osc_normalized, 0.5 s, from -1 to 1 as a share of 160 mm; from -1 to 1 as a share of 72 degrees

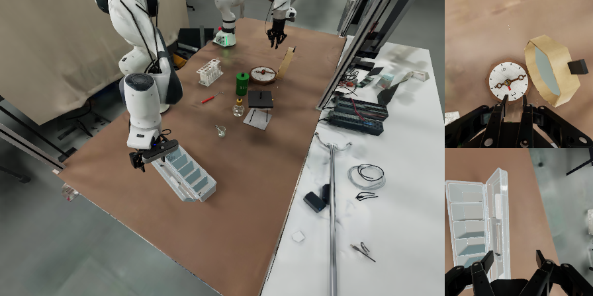R 438 -962 248, -8 -24 -97, -29 -92 26, 80. L 546 141 260, 1 9 -100, 97 -25 -1, 30. Camera 852 -1125 857, -29 49 -82, 88 48 -2

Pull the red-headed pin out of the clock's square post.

[0.000, 0.000, 0.000, 0.000, 0.000, 0.000, -0.83, -0.234, -0.058, -0.700, -0.060, 0.001, 0.288, 0.33]
